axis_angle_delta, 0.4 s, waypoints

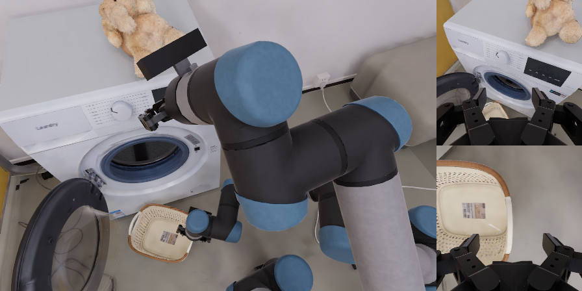R 270 510 218, 7 11 -99, -54 -83 -13, 85. L 333 479 1000, 64 30 -70, 42 -91 0, 63. Camera -1 486 1371, 50 -16 -85, -31 -95 0

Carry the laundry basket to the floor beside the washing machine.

right position: 0.0 0.3 -1.7; rotation: 0.09 -0.12 -0.99 0.2; gripper: 7.1
left position: 0.0 0.0 0.0; rotation: -0.50 0.78 -0.37 0.2; gripper: 6.3
